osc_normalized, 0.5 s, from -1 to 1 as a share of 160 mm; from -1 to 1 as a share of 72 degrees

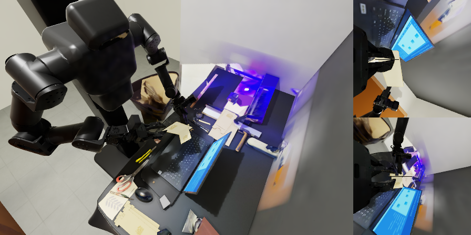R 259 41 289, 39 82 -41, 85 -49 -18, 21. L 298 191 184, 72 -68 16, -49 -33 81, 3. Camera 563 -273 930, -37 50 -78, 80 59 1

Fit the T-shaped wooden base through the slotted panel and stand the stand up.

[0.016, 0.036, -0.018, 0.002, 0.000, 0.001, 1.00, 0.000, 0.000, 0.000, 0.000, 0.000, 0.000, 1.00]
